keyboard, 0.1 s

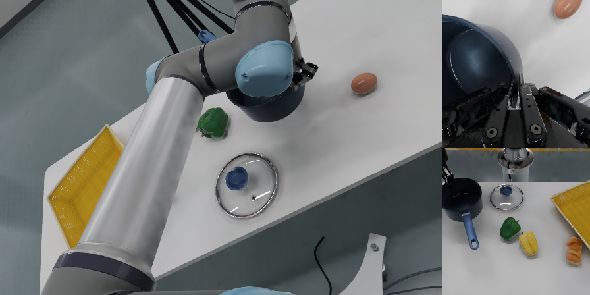R -166 595 464, -15 99 9, 82 17 -55, 9. Camera 760, -44 77 46, 87 50 0

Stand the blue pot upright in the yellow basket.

> a7 r1 w2 q1 x9
